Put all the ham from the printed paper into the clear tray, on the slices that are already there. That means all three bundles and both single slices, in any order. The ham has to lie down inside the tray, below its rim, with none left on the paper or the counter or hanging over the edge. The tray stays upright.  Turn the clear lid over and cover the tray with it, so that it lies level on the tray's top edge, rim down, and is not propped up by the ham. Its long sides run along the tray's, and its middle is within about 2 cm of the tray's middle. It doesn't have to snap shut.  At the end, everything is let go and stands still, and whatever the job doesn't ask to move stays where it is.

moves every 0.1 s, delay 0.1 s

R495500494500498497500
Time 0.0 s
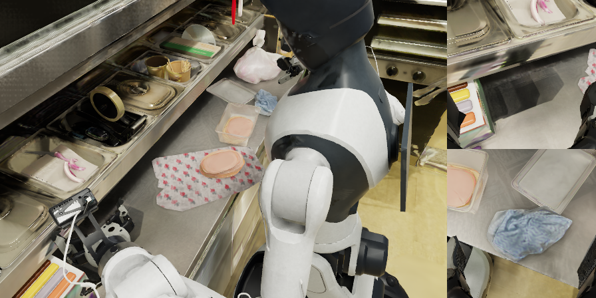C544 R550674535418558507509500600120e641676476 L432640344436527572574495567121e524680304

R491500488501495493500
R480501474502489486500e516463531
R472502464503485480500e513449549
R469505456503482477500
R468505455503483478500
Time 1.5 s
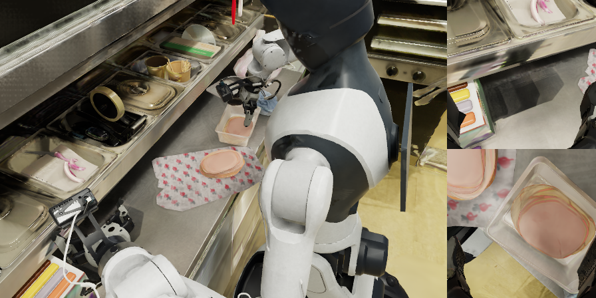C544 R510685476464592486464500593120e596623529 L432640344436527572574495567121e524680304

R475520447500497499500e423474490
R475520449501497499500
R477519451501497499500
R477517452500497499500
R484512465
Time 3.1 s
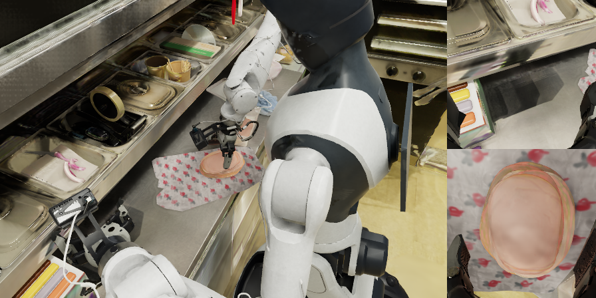C544 R496702445478597491464500593107e547614516 L432640344436527572574495567121e524680304

R502512502501501497500e493496494
R500509502
R501509501
R501510500
R500510500
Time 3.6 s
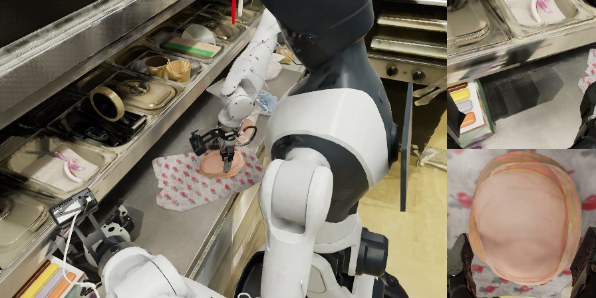C544 R497707445480598492465500594106e544614513 L432640344436527572574495567121e524680304

R500510500
R501509500e496499496
R501506500500500499460e497497496
R500502501501500499460
R500500500500500500469
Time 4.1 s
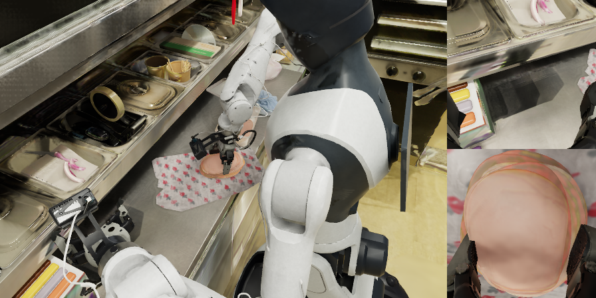C544 R497710445481598492465501594087e543614513 L432640344436527572574495567121e524680304

R500501502500500500476
R500501502500500500477
R500501502501501500477
hold
hold
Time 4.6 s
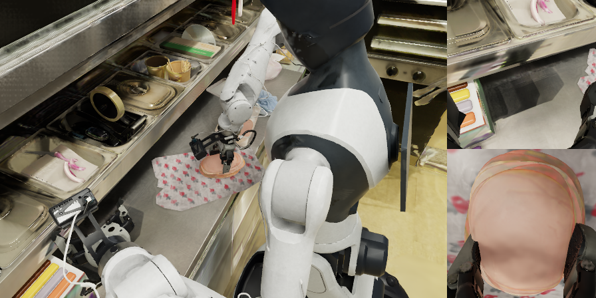C544 R497710445480598492465500594087e542614512 L432640344436527572574495567121e524680304

hold
hold
R500493500
R500486500
R501473503499497500490
R502463506499494501490
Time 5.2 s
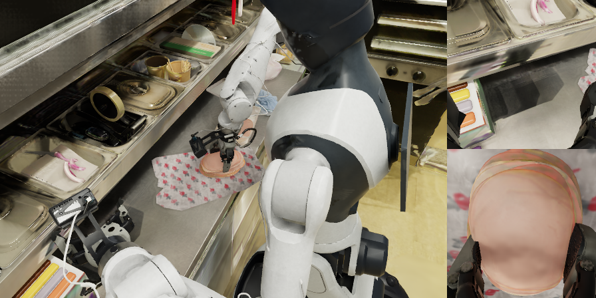C544 R498706446482598492464501593085e547611514 L432640344436527572574495567121e524680304

R507464522500486502490
R513471534500478502490
R518480549500473501490
R521484555500470501490
R520490558500472501490
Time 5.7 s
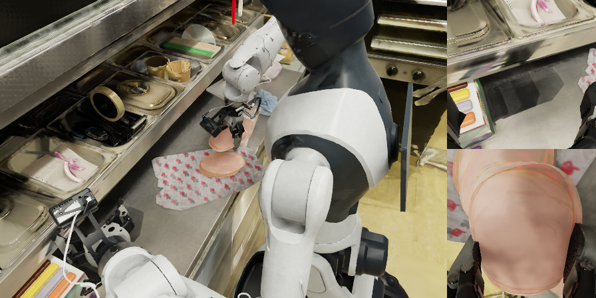C544 R505693464486598485428500570085e567606522 L432640344436527572574495567121e524680304

R517494556499472501490
R514498554499475500490
R512500552500478500490
R508500537500485501490
R504500523499491501490
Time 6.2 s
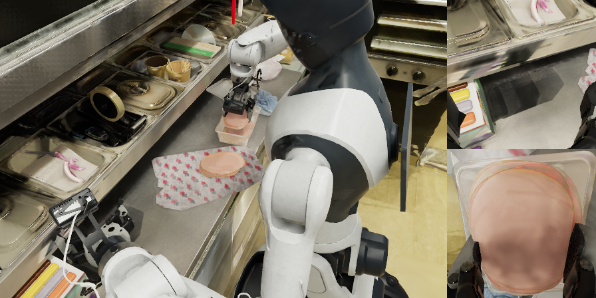C544 R513693490494598481405501532085e587613529 L432640344436527572574495567121e524680304

R502499509499495501490
R500499503
hold
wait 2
R500505499
R500511499
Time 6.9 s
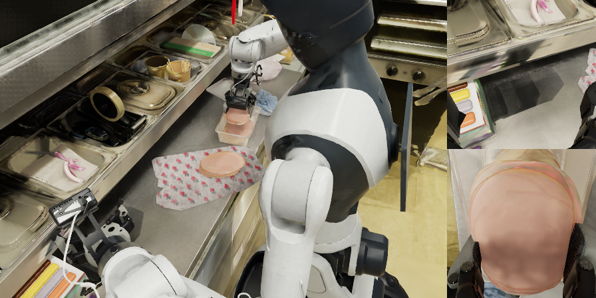C544 R513693492494598480404500529085e590615529 L432640344436527572574495567121e524680304

R501519498
R501524498
R502526498
R502526499
R501521500
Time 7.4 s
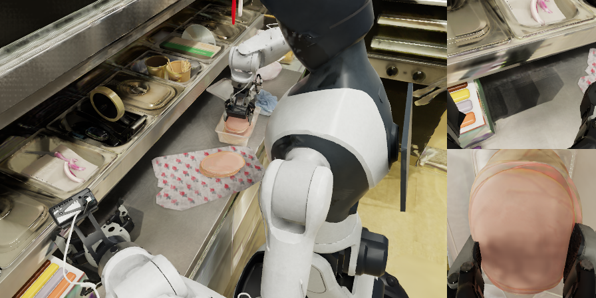C544 R513704492493598480404499528085e588619530 L432640344436527572574495567121e524680304

R501517499
R501509499500500499514
R501504499500500499509
R500501500500500500507
hold
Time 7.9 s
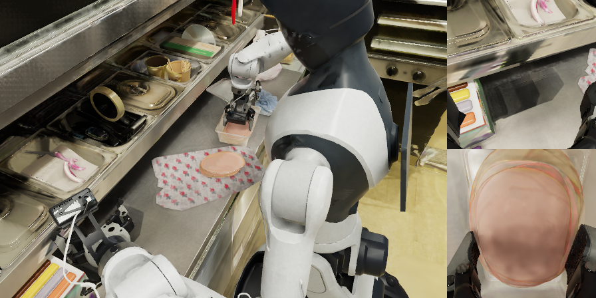C544 R513708492494598480404500528094e587620530 L432640344436527572574495567121e524680304

hold
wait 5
R500493500
R500486500
R499470500
R498457501
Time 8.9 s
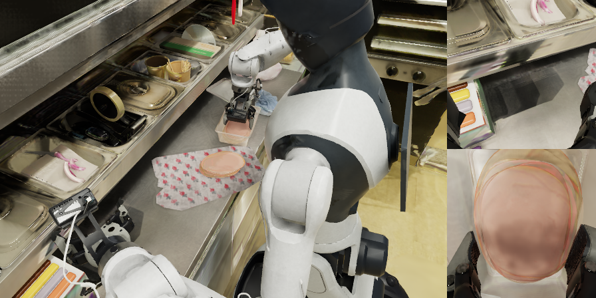C544 R514705492495598479404501529094e588619530 L432640344436527572574495567121e524680304

R494458494501505501500
R491465486502511501500
R489481469502521499510
R485493457502530499510
R486500448503533498516
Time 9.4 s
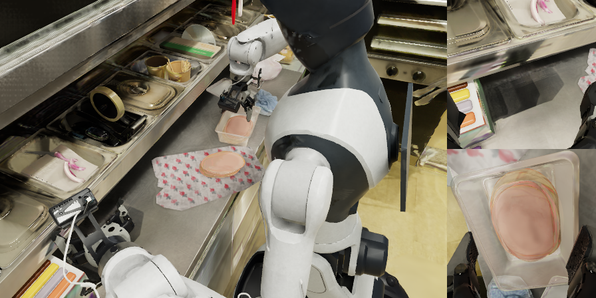C544 R510690483490598482415501553100e584610527 L432640344436527572574495567121e524680304

R486502444503535497510
R487508445502533497514
R487513447502531498509
R489522454501527497505
R490528459501523498500
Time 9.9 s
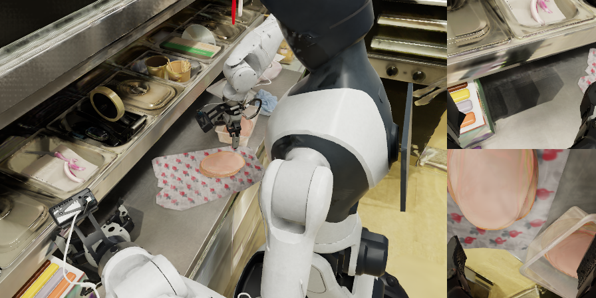C544 R501695455486599495469501595120e557603518 L432640344436527572574495567121e524680304

R495524472501515498500
R499517481500507498500
R499508492499503499500
R500503496
Re499495497
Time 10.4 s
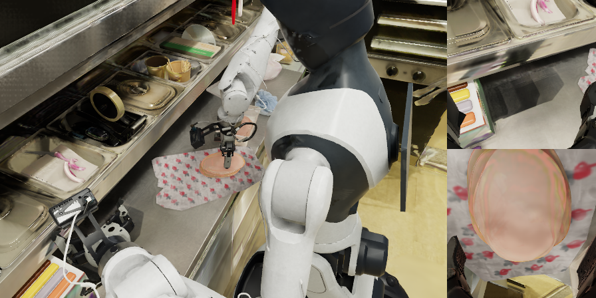C544 R499702448487599498484500599120e544609512 L432640344436527572574495567121e524680304

Re499495497
hold
hold
hold
hold
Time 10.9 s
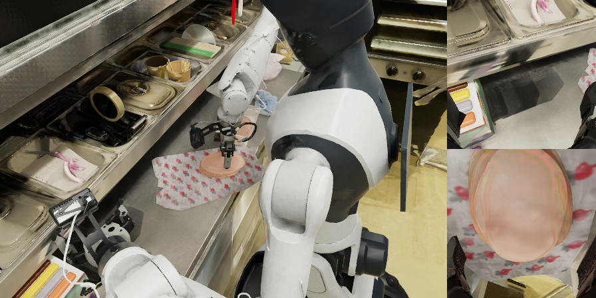C544 R499702447487599497484501599120e543608511 L432640344436527572574495567121e524680304

R501504499501500496493
R502508499502500492493
R502514499502500491488
R502518499501500491492
R503518499501500494495e488497486
R501515500e492495489
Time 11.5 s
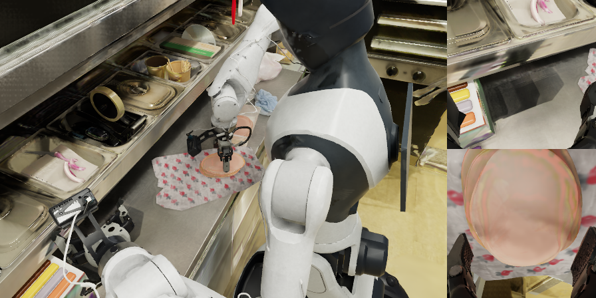C544 R500707447499600499484501599107e538609507 L432640344436527572574495567121e524680304

R500507502501500500460
R500503502500501500460
R501501501500500499469
R501501501500500499484
R501501501500500500484
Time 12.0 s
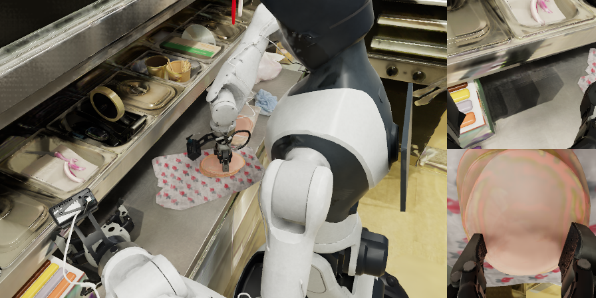C544 R500710447500600499484501599080e537608504 L432640344436527572574495567121e524680304

R501501501500500500484
hold
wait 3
R501493501
R501486501
R500473504500497500490
